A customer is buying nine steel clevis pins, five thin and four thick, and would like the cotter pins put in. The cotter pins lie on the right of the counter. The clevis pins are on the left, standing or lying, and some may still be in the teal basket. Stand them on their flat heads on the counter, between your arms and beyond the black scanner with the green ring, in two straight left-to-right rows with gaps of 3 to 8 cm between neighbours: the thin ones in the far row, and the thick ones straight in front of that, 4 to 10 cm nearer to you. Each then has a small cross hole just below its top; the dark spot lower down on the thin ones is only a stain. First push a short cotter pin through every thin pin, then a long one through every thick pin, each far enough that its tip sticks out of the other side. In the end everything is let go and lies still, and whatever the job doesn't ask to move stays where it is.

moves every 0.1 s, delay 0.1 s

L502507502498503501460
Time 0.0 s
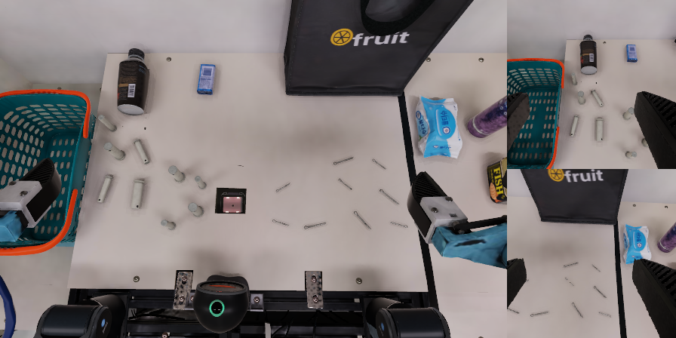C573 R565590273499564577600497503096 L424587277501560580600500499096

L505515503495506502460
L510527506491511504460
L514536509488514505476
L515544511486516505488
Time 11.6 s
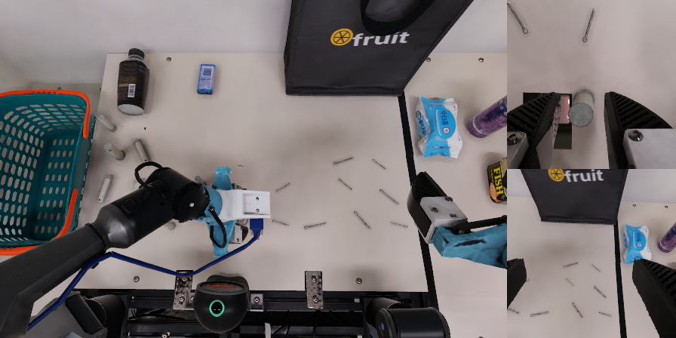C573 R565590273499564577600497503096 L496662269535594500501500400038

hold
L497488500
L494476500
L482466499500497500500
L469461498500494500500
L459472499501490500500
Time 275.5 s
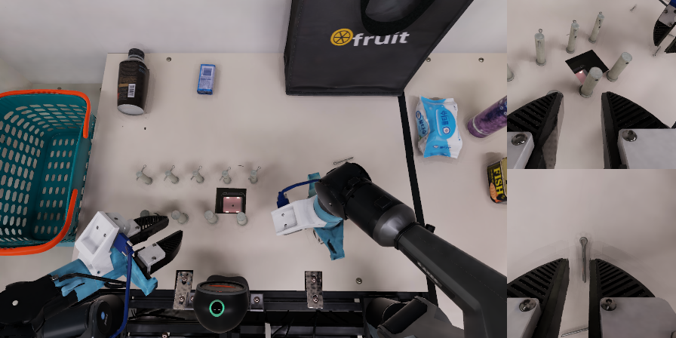C573 R535667266503600491478510597018 L463645264563558552574474438032

R488504500
R492504500
R494505500
R495507500
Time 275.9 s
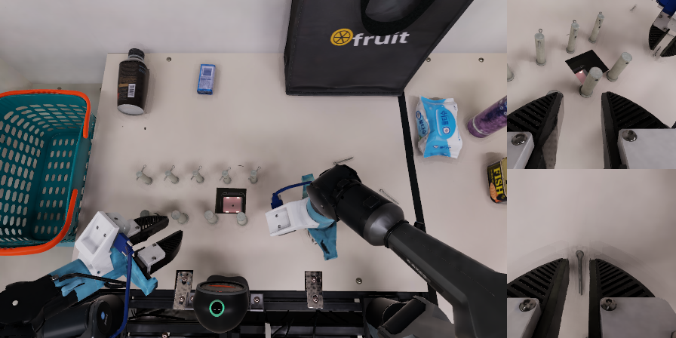C573 R532669266503600491478509597018 L463645264563558552574474438032

R496505499
R497502498
R497500498
R497500498
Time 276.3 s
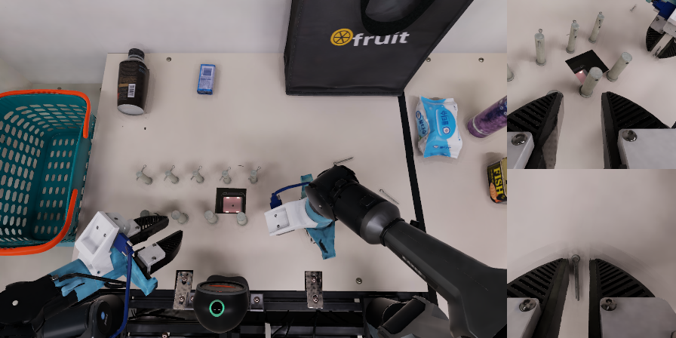C573 R532670266503600492478509597018 L463645264563558552574474438032

R497500498
R497500498
R498503497498501499500
R500506496497500498500
R501505497
R500504498
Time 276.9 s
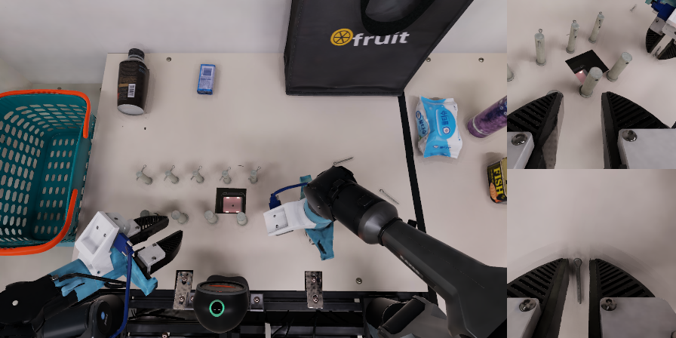C573 R531671266503600491479510597018 L463645264563558552574474438032

R500504498
R500503498
R500503498
R501504498
R500504499
R500504499
R500504498
R501503498498500499489
R501503498498500499489
R501504498498500499494
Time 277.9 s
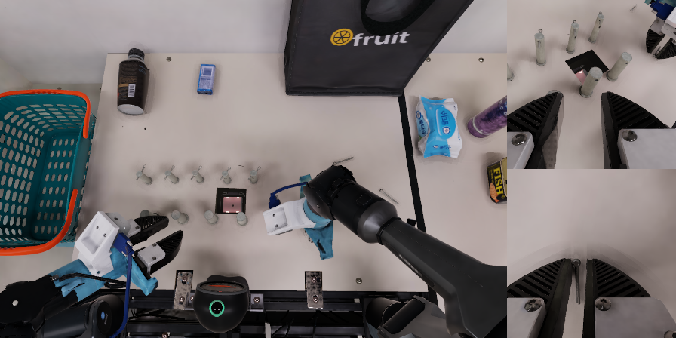C573 R531671266503600491479510597010 L463645264563558552574474438032

R500501499
hold
R501501498
R500490499499501500500
R500479499499502500500
R497473501500509500500
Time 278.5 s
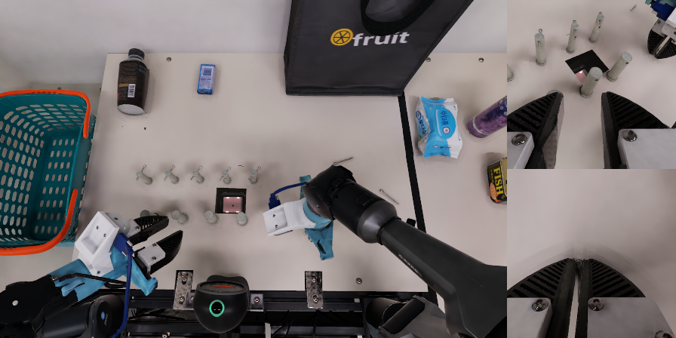C573 R531670265503599490479511597007 L463645264563558552574474438032

R493470504502515500500
R490474506503521501500
R489477506503523501500
R488480506503525501500
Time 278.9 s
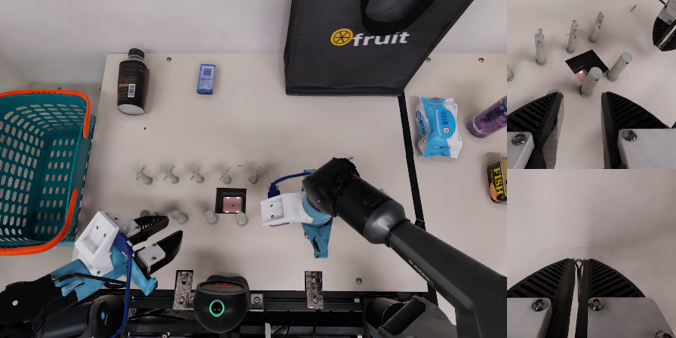C573 R529663267502600491496509600007 L463645264563558552574474438032

R488481506503525501500
R488483506503525502500
R488484507503525502500
R488485507502526502500
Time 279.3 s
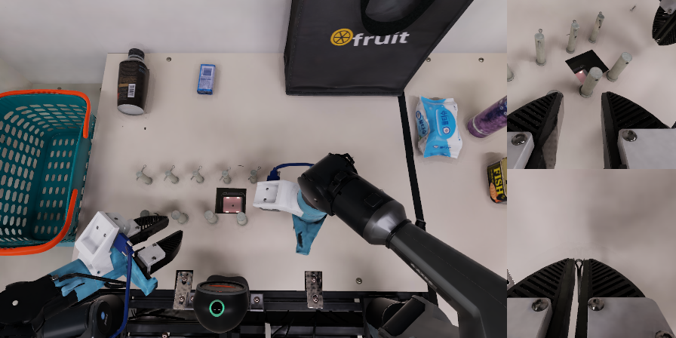C573 R525659269499600495523505597007 L463645264563558552574474438032

R488485507502526503500
R488486507502526503500
R488487506502525503500
R487486507501525503500
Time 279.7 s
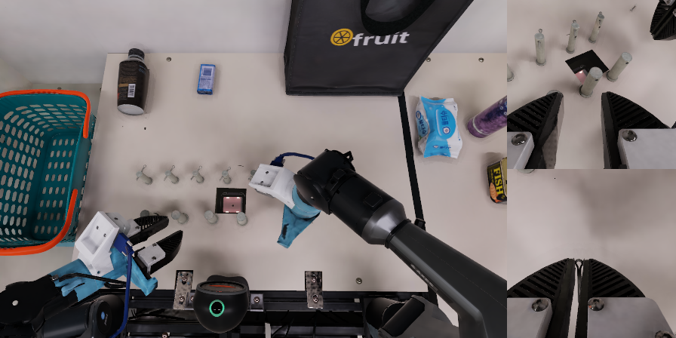C573 R521656271496600498550504586007 L463645264563558552574474438032

R487487507501525503500
R487487508501525503500
R488489506500525502500
R488490506499526502500
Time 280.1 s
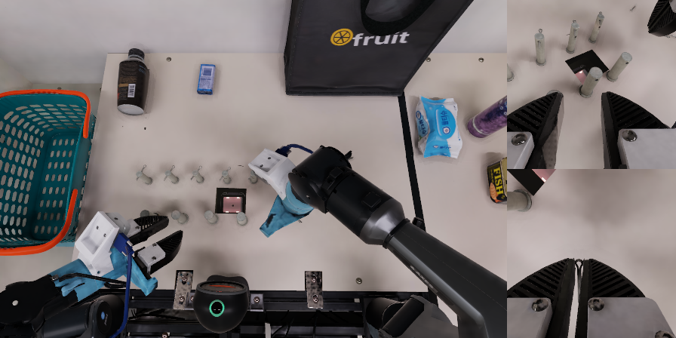C573 R516653273493600501572504569007 L463645264563558551574474438032

R489490506499526503500
R489490507499525503500
R489490507499525503500
R488491506499525503500
